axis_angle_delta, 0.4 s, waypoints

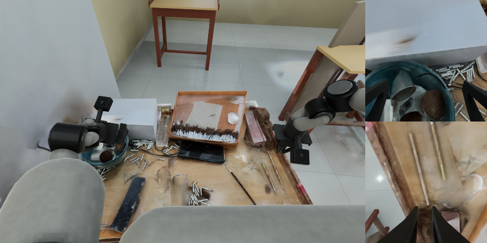R 416 -287 93, -2 -1 -100, 19 98 -1, 16. L 485 294 120, 68 -15 -72, -21 -98 1, 88. Base. Camera 63 62 612, 69 -2 -73, -1 -100 1

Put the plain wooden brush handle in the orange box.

right position: -1.8 -1.0 -4.3; rotation: -0.03 -0.05 1.00 11.4; gripper: 1.6
left position: 0.0 0.0 0.0; rotation: -0.47 0.85 -0.24 0.1; gripper: 9.0
base: 0.0 0.0 0.0
